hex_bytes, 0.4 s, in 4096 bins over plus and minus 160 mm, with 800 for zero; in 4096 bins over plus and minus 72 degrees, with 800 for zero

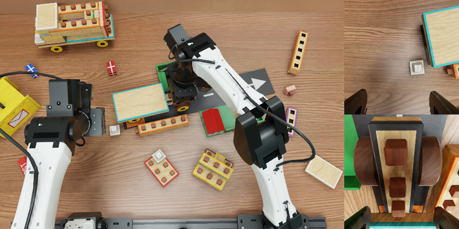R 9 815 360, -27 96 -8, 24 -1 -97, 61. L -217 730 249, -1 91 42, 100 0 3, 60. Camera 899, 0 94 34, 100 0 0

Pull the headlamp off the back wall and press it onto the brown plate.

85EA5D7167D384656057480080080080080080058D
